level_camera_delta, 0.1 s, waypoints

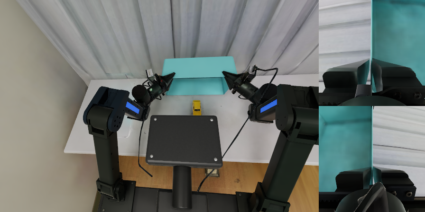R 213 538 468, -65 -13 75, -2 -98 -18, 2. L -5 538 484, 77 -13 63, 2 98 18, 2. Camera 778, -11 85 52, 99 13 0

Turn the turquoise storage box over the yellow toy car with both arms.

R500520460499500488498 L500520460500499511499
